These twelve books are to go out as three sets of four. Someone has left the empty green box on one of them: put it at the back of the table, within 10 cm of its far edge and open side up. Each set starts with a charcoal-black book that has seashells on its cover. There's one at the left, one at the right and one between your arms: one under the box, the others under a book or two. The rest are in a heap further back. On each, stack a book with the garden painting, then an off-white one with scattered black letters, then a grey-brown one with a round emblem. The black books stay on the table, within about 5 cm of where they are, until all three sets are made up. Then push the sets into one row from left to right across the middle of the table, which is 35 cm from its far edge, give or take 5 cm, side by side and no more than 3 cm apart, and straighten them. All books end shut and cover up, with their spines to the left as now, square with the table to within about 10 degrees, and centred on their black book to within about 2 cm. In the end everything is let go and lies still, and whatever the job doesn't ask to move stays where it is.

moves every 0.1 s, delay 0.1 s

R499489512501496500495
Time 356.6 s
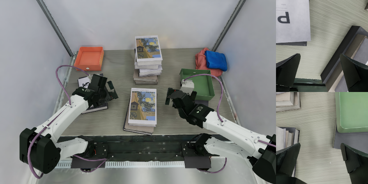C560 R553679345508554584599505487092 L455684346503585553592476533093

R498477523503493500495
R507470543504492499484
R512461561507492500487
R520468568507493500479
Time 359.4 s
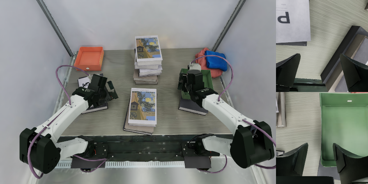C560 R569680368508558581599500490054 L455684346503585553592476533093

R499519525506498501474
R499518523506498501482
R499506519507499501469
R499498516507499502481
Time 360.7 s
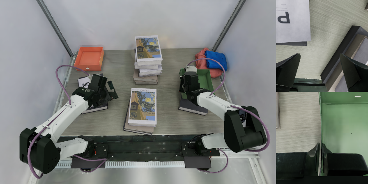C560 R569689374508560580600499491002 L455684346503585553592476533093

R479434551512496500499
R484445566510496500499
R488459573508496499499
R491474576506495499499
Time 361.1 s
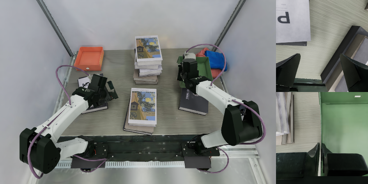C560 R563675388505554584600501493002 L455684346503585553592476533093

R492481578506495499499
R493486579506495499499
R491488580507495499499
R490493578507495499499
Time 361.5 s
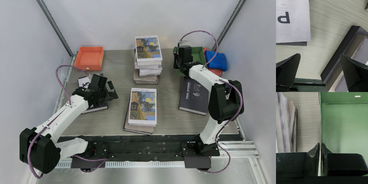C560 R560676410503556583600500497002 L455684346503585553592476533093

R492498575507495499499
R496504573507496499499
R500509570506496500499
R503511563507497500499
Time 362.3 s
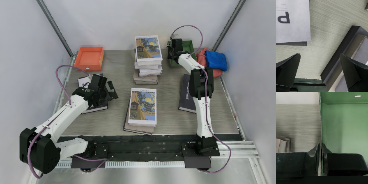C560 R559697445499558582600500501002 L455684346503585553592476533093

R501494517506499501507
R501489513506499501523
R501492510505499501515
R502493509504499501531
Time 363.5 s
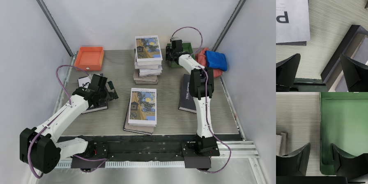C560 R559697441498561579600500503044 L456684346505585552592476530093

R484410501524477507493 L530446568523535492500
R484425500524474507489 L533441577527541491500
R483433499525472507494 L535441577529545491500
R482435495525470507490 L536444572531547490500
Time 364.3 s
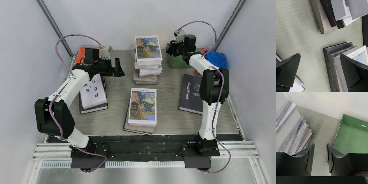C560 R552674436456537582589508545024 L470665383556560556583461459093

R481425478530470507493 L533451549536545486500
R482428475530470506490 L531454543537544486500
R482431473529470505494 L529456538537543485500
R483434469527471505493 L526459533538541485500
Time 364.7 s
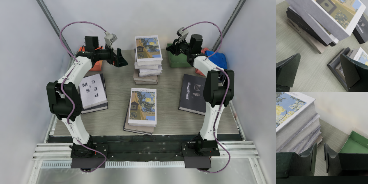C560 R548664431437521575577506564015 L477658398579541545559466427093

R484436467525472505500 L524463527537540485500
R486442468523476504500 L522470520534535486500
R489448470521479502500 L521476514531532488500
R485475476513483500495 L521490505523524492500
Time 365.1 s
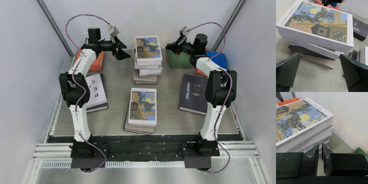C560 R544656425420506560560498580005 L484652411595519524527485405093

R481500483506487498495 L522499501517519495500
R482512490502493497500 L519516496508511500500
R484517496500498496500 L519526496502506503500
R484516498500499497500 L518523494500503503500
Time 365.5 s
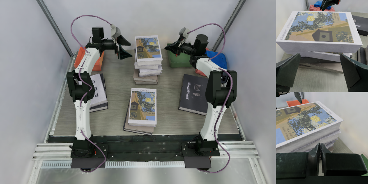C560 R541654421414503550550492586000 L489655416599512510510501400093

R486513498 L515516495499502502500
R492509500 L509509497
R496507501 L504503499
R497504502499500500500 L496499501
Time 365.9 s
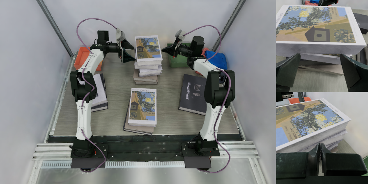C560 R537657419413505549548492587000 L494659414599514507508499400093

R497504501498500501500 L490498501502501498500
R497504501 L490498501
R497503501 L493498500
R497502500 L495497499
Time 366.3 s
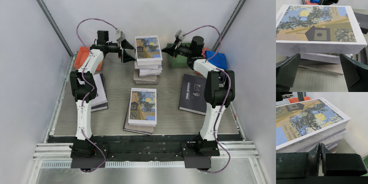C560 R537657420413505549549493587000 L493660414599514508508499400093

R497502500 L497497498501502498500
R497502500 L498497498501503498500
R497502501 L498497497501503498500
R497502501 L498496497501503498500
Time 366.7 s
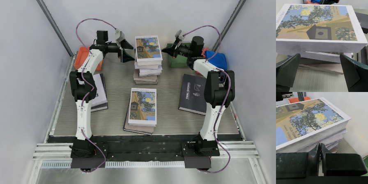C560 R537658420413505549549493587000 L493660415599514508509499400093

R497502500 L498496497501503498500
R497501500 L498496497501503498500
R497500500 L498496497501503498500
R497500500 L498496497501503498500
R497500500 L498497498
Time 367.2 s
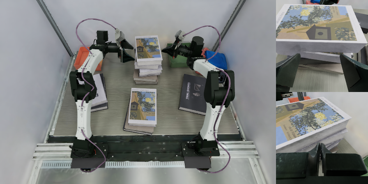C560 R537658420413505549549494587000 L493660414599514508508500400093

R497500500 L498497499
R497500500 L499498500
R497500500 L500497500
R498500501 L500497500
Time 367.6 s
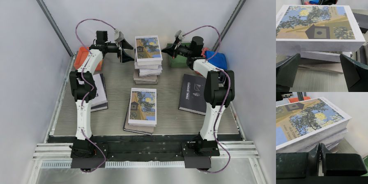C560 R537658420413505549549494587000 L492660414599512506506500400093

L500497500
L500497500
L500497500
R500497501 L500497500
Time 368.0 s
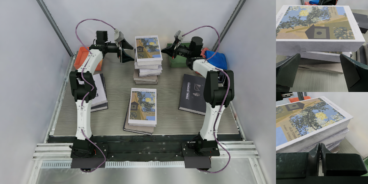C560 R537659420413506549549495587000 L492660414599512506506500400093

R500497501 L500497500
R500497500 L500497500
R497499501 L507500500499499501500
R494500501 L513503500498498502500
R485500498501499499500 L521502498499499502500
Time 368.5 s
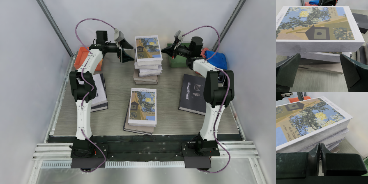C560 R536659420413506549549495587000 L492659414599512506506500400093

R477501495501497499500 L525500499501500501500
R468500487501492500500 L533499493502503500500
R463500480500488500500 L537499489502505500500
R460495474501485501500 L538494484503507499500
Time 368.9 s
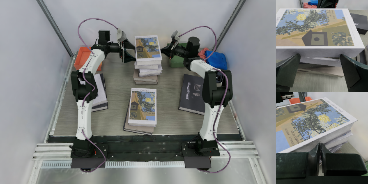C560 R533659420413506549549494587000 L496659413599513505505500400093

R454489468502481501500 L544488479505509498500
R459468464505482502500 L544467473507510497500
R464446460508482503500 L544446466510510496500
R471435452509482504500 L549436460511510496500
R477425444509482504500 L554425454512510497500
R493426433509484504500 L567423443515511498500
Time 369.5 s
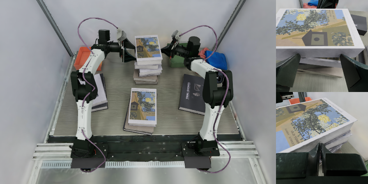C560 R533657419413505550549494587000 L496656412599512505505499400093

R505433424509485503500 L577428435516512499500
R517450417508487502500 L587442428515513499500
R523463416508488501500 L591457425514514500500
R524477416507489500500 L592471425512515500500
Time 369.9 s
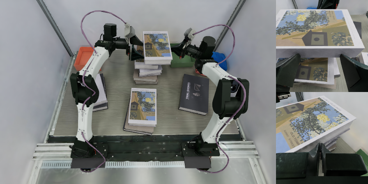C560 R547645407418503557557492582000 L510644402599515502501506400093

R525484419506490500500 L592478426511516499500
R524489420506491500500 L592496429509516500500
R522491422506491500500 L592510431506516501500
R521495425508492499500 L591508433508517499500
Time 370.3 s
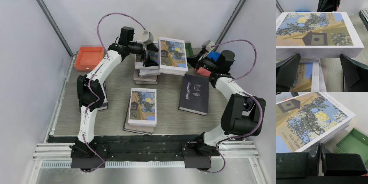C560 R567650390427506568568497573000 L530644388598519494492508401093

R520499429509492498500 L591506434510517497500
R518507433508493498500 L591511437510518495500
R517514437508493498500 L591513438512517493500
R513526445505492499500 L588521441511517493500
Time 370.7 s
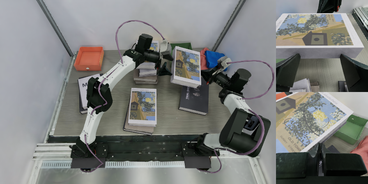C560 R586658374441507581581501559000 L549650375596523484482509402093

R509536451503490500500 L585527442510516493500
R502542461502487501500 L579533448510515493500
R496547467501484502500 L573538452509514493500
R484545475501480504500 L562539456508512495500
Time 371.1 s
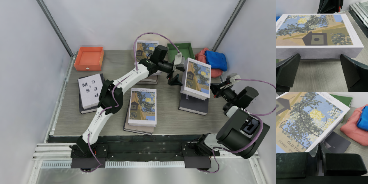C560 R603675363457512590590505542000 L566666367594526477474509404093

R476538480502478506500 L553536459507512496500
R468523485503477507500 L542520462507510497500
R464510487504478508500 L536507465507509496500
R463496489506478507500 L531499466507507496500
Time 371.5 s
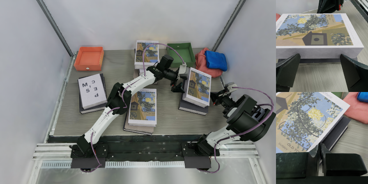C560 R609693360461520590592510538000 L572683366592530473470506405093

R464490491507480506500 L530497467507507496500
R466492491507481506500 L528508468505506497500
R467496492507482506500 L526519470504506499500
R474498494506485504500 L519526476503503501500
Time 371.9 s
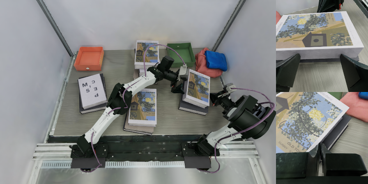C560 R609695360460520590592508539000 L573685366591531474471506405093

R481501495505489503500 L513532482501501504500
R496497494504497500500 L496525494500498508500
R514493495504505497500 L481511506501495510500
R519475495505510497500 L468489502502494513500
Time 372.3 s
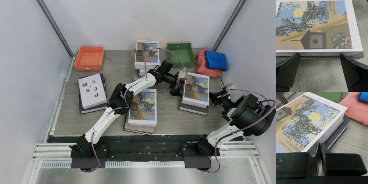C560 R609695361460517590591504540000 L571693366590537475473502404093

R523458495507513497500 L455474501502492516500
R499435506508507498500 L444450490502491517500
R474421517509499499500 L439425483504491516500
R440431526505489502500 L429418481504491514500
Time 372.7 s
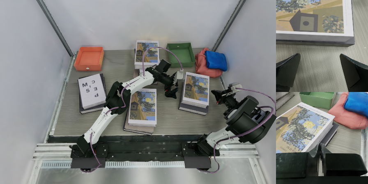C560 R613683361468512594595498532000 L560693363583551477477494403093

R419447532501482504500 L421423481504491514500
R407476531493479506500 L408447489503490515500
R403496528488478507500 L399468497502489517500
R400503521486479505500 L393489503501489518500
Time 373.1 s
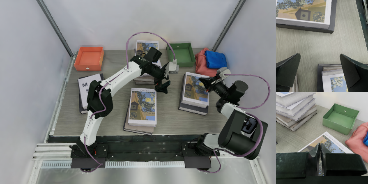C560 R585666371446508584584495554000 L538668359580559485484496401093

R399503518486480503500 L390499504501490518500
R398500512486481501500 L389505502502492518500
R398496509488481500500 L388506499503493517500
R398496505488482499500 L387507497505493517500
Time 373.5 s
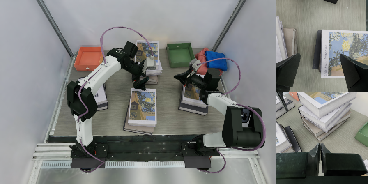C560 R548667376424515564565506576000 L506667363572570493497493400093

R398498501488483499500 L387509494505494516500
R398498497488484498500 L386511491505494516500
R398498494488484498500 L387513489505494516500
R400499491489485498500 L386515485504494517500
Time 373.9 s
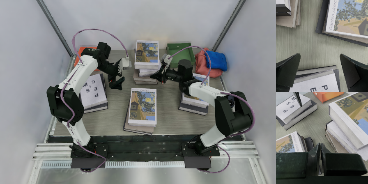C560 R513667375412521543546513588000 L471669366563578503509497401093

R400501490489485498500 L387516483504495517500
R404509489489484499500 L388520480503495516500
R407515490490482499500 L389524478502495516500
R420528499490483500500 L395534479501495515500
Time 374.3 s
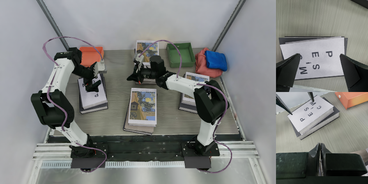C560 R478668372406525523528521594000 L435674365552584514522503403093

R430537506491484500500 L402542482500496514500
R449542511494487499500 L427546486501498508500
R462542513497490498500 L447549492501499502500
R479534510500496496500 L475547495502501496500
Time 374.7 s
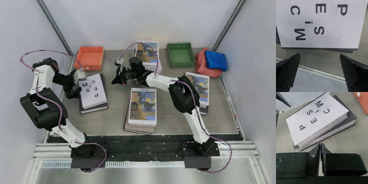C560 R456683376404528508516529594000 L406684361543588520532506406093

R487525507503500495500 L494541498503502492500
R494517500503500495500 L506530499503502491500
R497512498503500496500 L510522499502502492500
R499505500503499498500 L509513499501501495500
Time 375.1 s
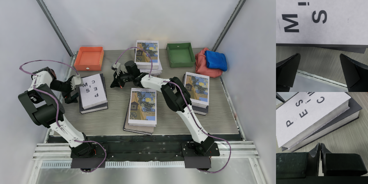C560 R452695377406533507517531594000 L401695360548585521532506406093

R500501502503499499500 L507508497500501496500
R502500501501500499500 L508506492498500496500
R502501500499500499500 L510506488496500496500
R502501500 L509506488495500496500
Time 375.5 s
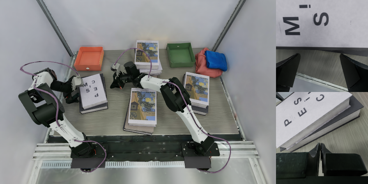C560 R451696376406534507518530594000 L401696361550584523532507405093

L509506488495500496500
L509506488496500496500
L509506488496500496500
L509506488496500496500
L509506488495500496500
L508506488495500497500
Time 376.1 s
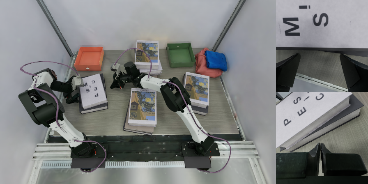C560 R452697376407535507519530593000 L402696361550583523532507405093

L507505489496500497500
R500498500 L506504491496500497500
R500497500 L506504491496500497500
R499497500 L506503491497500498500
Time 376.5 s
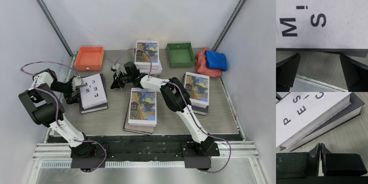C560 R452697376407536507519531593000 L402697360551583522532505405093

R499497500 L506503492497500498500
R500497501 L506503492497500498500
R500497501 L505503492497500498500
R500497501 L505503492497500498500
R499497500 L505503492497500498500
R499497500 L505503492497500498500
R499497500 L505503492497500498500
R499497500 L505502493497500498500
R499497500 L504501495
R499497500 L502500497
R499497500 L502500498
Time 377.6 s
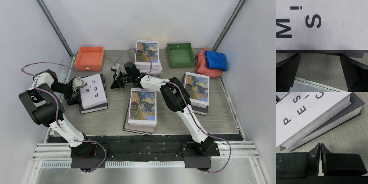C560 R452697376407536507519531593000 L403698358552583520532503405093

R499497501
R499498501
R500498501
hold
hold
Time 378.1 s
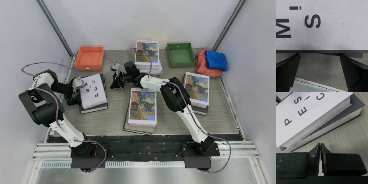C560 R452696376407535506518531593000 L403698358552583519532502405093

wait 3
R499500500 L504498502502500497500
L508498505503500494500
R497500500501501500500 L516497507505500489500
R495499500 L522497508506500485500
R493499499502501500500 L528498508507501481500
